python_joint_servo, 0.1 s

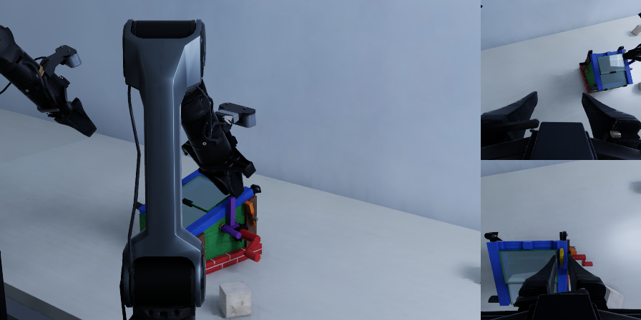R joints 42 105 -71 -28 46 66, 361 -101 132, 46 -7 -89, -16 -99 0, 21. L joints -12 66 -39 -16 28 21, 291 210 209, 63 -25 -74, -36 -93 1, 85. Camera -577 -894 577, 73 61 -31, 64 -77 0
right.servo_j([0.733, 1.830, -1.234, -0.491, 0.810, 1.146])
right.gripper.move(0.021)
left.servo_j([-0.216, 1.152, -0.687, -0.286, 0.491, 0.368])
left.gripper.move(0.085)

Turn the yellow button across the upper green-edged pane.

right.servo_j([0.732, 1.828, -1.229, -0.492, 0.803, 1.150])
right.gripper.move(0.017)
